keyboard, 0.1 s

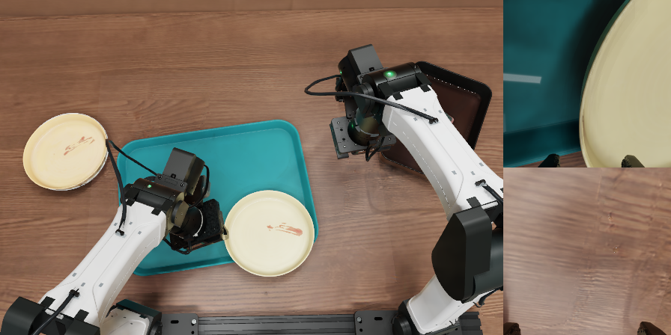R 189 769 310, 0 100 4, 99 0 17, 50. L -71 825 148, 43 90 -7, 88 -40 25, 28. Camera 900, -1 94 33, 100 1 0

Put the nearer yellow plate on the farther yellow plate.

R> x1 L> d2 f5 s1
